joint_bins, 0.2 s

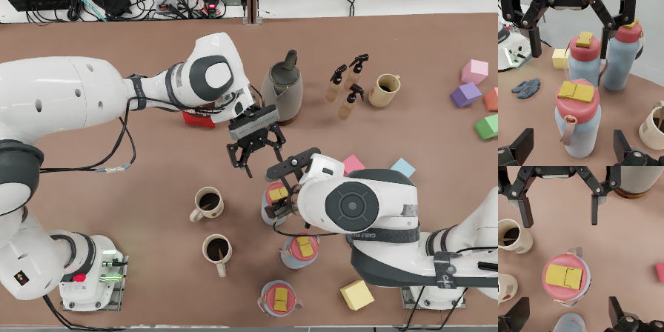R joints 62 -24 18 -145 -12 133 62, 115 -82 284, 29 14 -95, 44 -90 1, 86. L joints -49 14 -3 -112 -49 107 123, 202 -20 257, -65 -35 -67, -47 88 0, 85. Camera -89 8 1036, 36 2 -93, -1 -100 -2

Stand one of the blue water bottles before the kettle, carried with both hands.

129 130 128 132 130 125 125 255 128 128 128 128 128 128 128 255
